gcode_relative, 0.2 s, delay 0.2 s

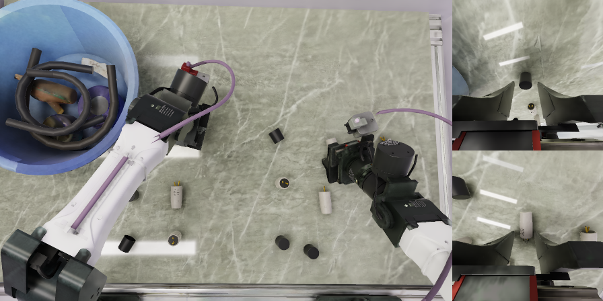R 361 -256 18, 57 19 -80, 29 -96 -2, 48. L 407 115 28, 20 -4 -98, -24 -97 -1, 56. Camera 307 29 701, 10 -3 -99, 2 -100 3

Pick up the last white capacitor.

T1 G91 G1 X15.6 Y-36.6 Z15.7 A-5.0 B12.0 C3.5 S48.1
T2 G91 G1 X0.7 Y0.0 Z30.4 A-0.1 B-0.1 C0.0 S55.8
